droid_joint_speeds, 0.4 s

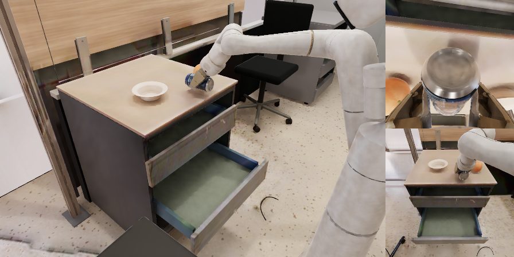R joints 2 22 31 69 -31 58 -147, 720 -116 821, 56 4 -83, -8 100 -1, 67. Camera 66 770 1313, 51 -66 -56, -79 -61 0

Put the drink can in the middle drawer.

[0.00, -0.09, 0.01, -0.03, 0.06, 0.11, -0.04, 0.85]
